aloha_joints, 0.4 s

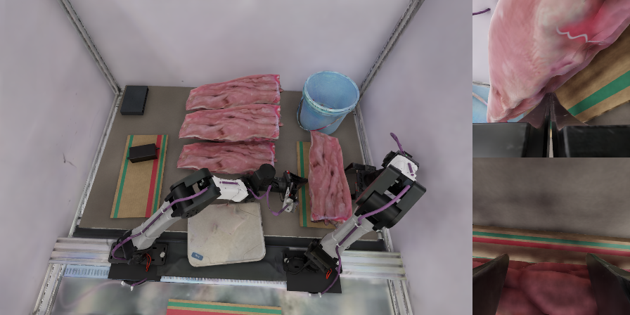R joints -42 112 76 -59 -18 49, 281 -453 34, 12 29 -95, -99 6 -11, 91. L joints -60 143 88 47 30 64, 277 -291 62, 0 -99 -12, -51 10 -86, 0. Camera -110 -48 968, 47 2 -88, 4 -100 0
[-1.051, 2.494, 1.538, 0.819, 0.517, 1.120, 0.00, -0.737, 1.959, 1.322, -1.027, -0.308, 0.862, 0.99]

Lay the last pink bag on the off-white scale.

[-1.069, 2.367, 1.540, 0.739, 0.570, 1.155, 0.00, -0.718, 1.863, 1.348, -1.173, -0.401, 0.888, 1.00]
